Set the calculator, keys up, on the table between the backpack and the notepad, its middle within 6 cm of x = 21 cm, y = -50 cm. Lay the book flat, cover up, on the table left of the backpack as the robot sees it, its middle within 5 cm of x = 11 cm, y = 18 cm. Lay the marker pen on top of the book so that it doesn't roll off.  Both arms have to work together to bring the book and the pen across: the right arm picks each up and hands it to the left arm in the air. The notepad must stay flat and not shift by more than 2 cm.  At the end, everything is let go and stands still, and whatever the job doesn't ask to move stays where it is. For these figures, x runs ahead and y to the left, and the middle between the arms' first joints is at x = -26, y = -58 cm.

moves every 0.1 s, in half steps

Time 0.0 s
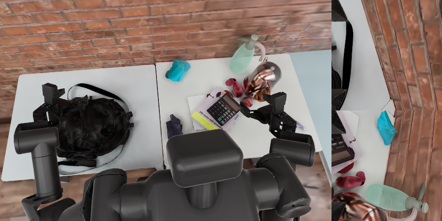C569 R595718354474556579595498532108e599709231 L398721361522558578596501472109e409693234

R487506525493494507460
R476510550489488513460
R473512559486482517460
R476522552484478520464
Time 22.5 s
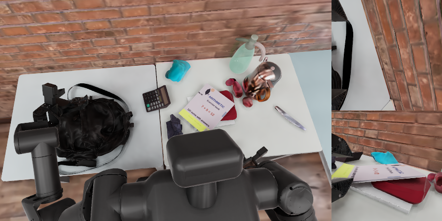C569 R565755321455524586528595488039e610683201 L398721361522558578596501472109e409693234

R498510496
R498506498
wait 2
R492512513
R485522525500502500500
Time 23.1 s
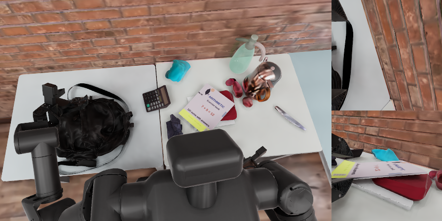C569 R565757322455525586529595487039e610684202 L398721361522558578596501472109e409693234

R482518532
R483514530500504502500
R485510530
R483510528e501522524
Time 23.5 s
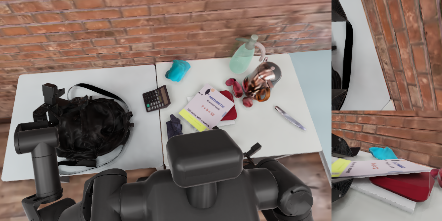C569 R562760328456525587528595487039e607690206 L398721361522558578596501472109e409693234

R483508528e507522527
R483508526
R488504519
R492504517
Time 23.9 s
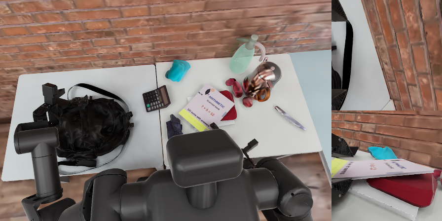C569 R559761332456525587528595487039e607693209 L398721361522558578596501472109e409693234

R490504515
R490504515
R493506509500498500500
R491500511508498503500e508510517
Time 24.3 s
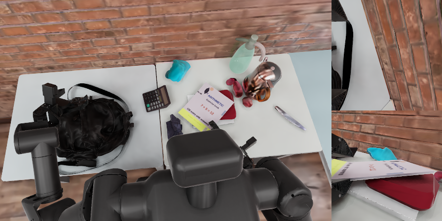C569 R558761335456523587527596489039e607695211 L398721361522558578596501472109e409693234

R489496513511496507500
R491498509508498505500
R496500504
hold
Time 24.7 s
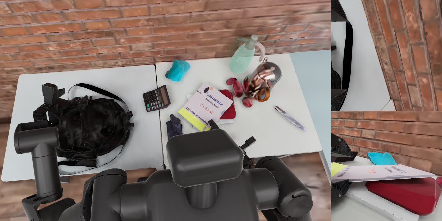C569 R557760336455518587525597494039e607696213 L398721361522558578596501472109e409693234

hold
hold
R498502500500498500461
R498502500500498500461
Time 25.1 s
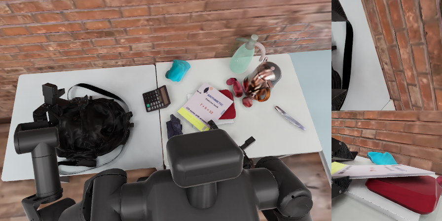C569 R557761336454518587525597493018e607696213 L398721361522558578596501472109e409693234

R500500502500500500472
R500498502500500502491
R502504500498500500495
R502504500498500500495
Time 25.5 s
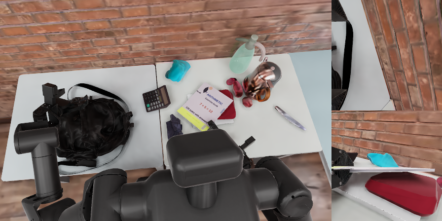C569 R556760336454517587524597494005e608696214 L398721361522558578596501472109e409693234

R502504498498500500495
R502494498500500502495
R502484498501500506495
R500476498503500508495
R500472500503502510495
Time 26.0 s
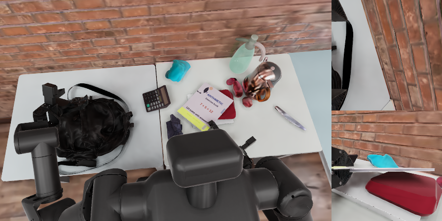C569 R557758336454516587521598493005e608696213 L398721361522558578596501472109e409693234

R500478502503500506495
R500486502
R500490502
R498490502
R498490502
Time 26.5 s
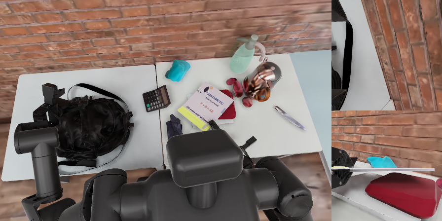C569 R557757336453515587520598494005e609695213 L398721361522558578596501472109e409693234

R498490502
R500494502
hold
hold
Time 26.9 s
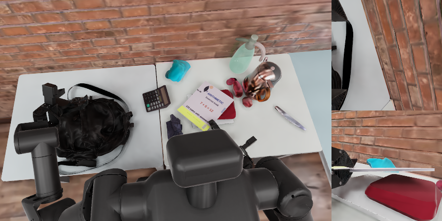C569 R557756336453514587519598495005e609695213 L398721361522558578596501472109e409693233

hold
hold
R496478500501500506495 L524496485496500485460
R494458499505498511495 L548492469489502471460
R492450499505496513495 L554486466490502467460
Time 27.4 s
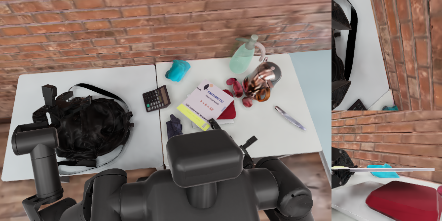C569 R556751336452510587514599497005e610694212 L405721356531559575595487471080e410694234

R494452497503496510495 L552482468490500467460
R490450497503494508495 L554484466490500467473
R488452499503492508495 L554484468490502467484
R486452498503488508495 L556486470490502465493
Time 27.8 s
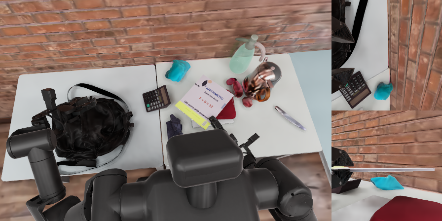C569 R554742336448505585507600499005e613692212 L415719350544556570589464473048e412696234

R484454498501486508495 L555488472490500465500
R482454500501484506495 L557490472490500467500
R480456500500482504495e525490515 L559490474490502467500e514512504
R478456502500480502495e528492521 L559490476492502465500e510508497
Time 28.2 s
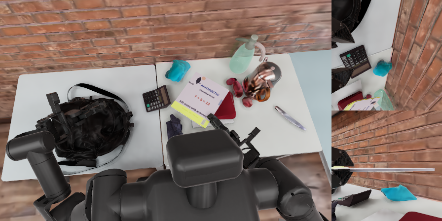C569 R549731335437501578502600499005e619689215 L430716343561547564574438475046e416700236

R476456501502478500495 L551498473488500466500
R472458503502474500495 L557502472488500466500
R470460503500472502495 L555504474488500466500
R469466505500472500495 L559506474486500464500e508504479
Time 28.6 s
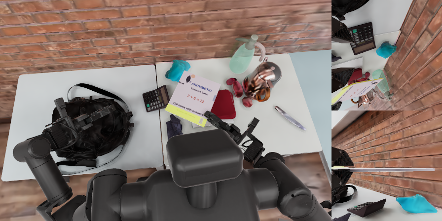C569 R543723335424500565500600499005e627687224 L442715338571536560557420480046e418702234

R467474504502472500495 L561508475486502464500e512504479
R469482505502472500495 L561512477486502466500
R468488502500472500495 L563512479486502466500
R468492502500474498495 L564512481488502466500e508498467
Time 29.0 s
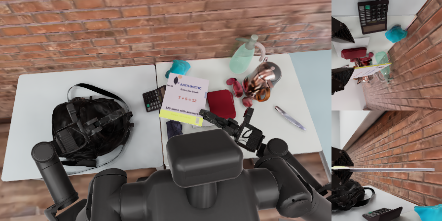C569 R536719335412500548499600499005e633687237 L455715334579521557534407487046e422704231

R467496504502472498495 L566512481488500466500e500490460
R469498505502474498495 L563518477485502472500
R475498507502480500495e496514556 L554516482489504477500
R479498504500484500495 L542510488492502479500e494490483
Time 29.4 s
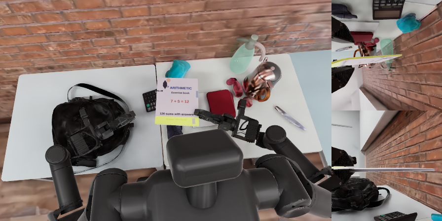C569 R530719334406500533500600500005e634689249 L466717331583509555515401494046e423703225

R489500505500492500495 L523504494495500487500e480480482
R491500505500492500495 L521510488495502493500
R490502501500490500495 L523506492495502489500
R492498503500492500495 L523504494495502489500e493492493
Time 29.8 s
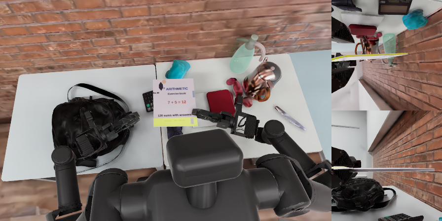C569 R528719335404500526500600500005e633690254 L470718330584505554508400497046e422701223

R494498503500494498495 L519504496497500492500e489488493
R494502503500494498495 L517504492497502494500
R494502503500494500495 L517504492497502492500
R494500503500494500495 L515504496497500494500
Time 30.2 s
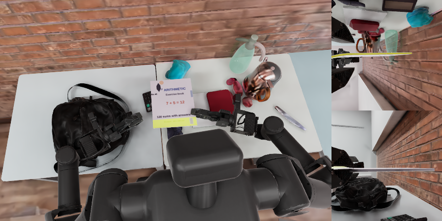C569 R527719335402500522500600500005e633691257 L473718329584501554503400499046e421700222

R492500501 L514504498497500494500
R496500502 L508502499e494496497
Le492494497
hold
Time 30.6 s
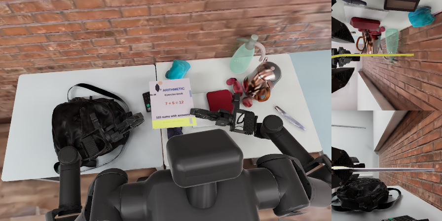C569 R526719335402500521500600500005e632691258 L475719329584500554500400500046e421700222

hold
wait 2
L521502512
L541504527
L549498532
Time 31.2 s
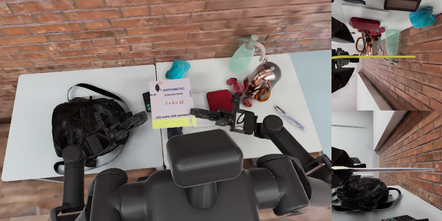C569 R526719335402500521500600500005e632691258 L480720332584501554501400501046e422702224

L539496526
L532496522
L519496514
L515496512
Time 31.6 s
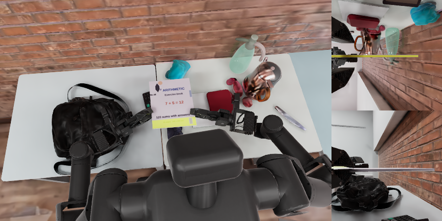C569 R526719335402500521500600500005e632691258 L485720335584500554500400500046e425704227

L515498512
L517498512
L515496512
L513496511
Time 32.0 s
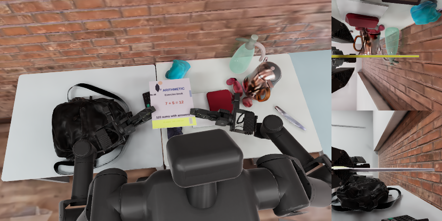C569 R526719335402500521500600500005e632691258 L488720337584501554500400500046e426705228

L513496509
L513498509
L509498507
L504498504
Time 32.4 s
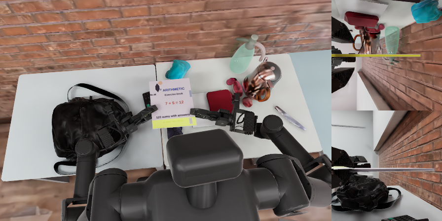C569 R526719335402500521500600500005e632691258 L490719338584500554500400500046e427706229

hold
hold
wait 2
L500500502502502500460
L500500500502502500460
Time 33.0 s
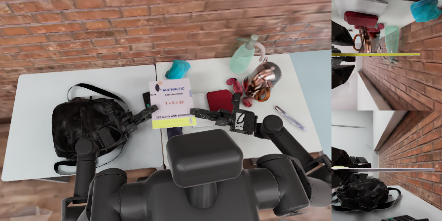C569 R526719335402500521500600500005e632691258 L490719339585500553500400499027e427707230

L500500500500500500465
L500502500500500500484
hold
hold
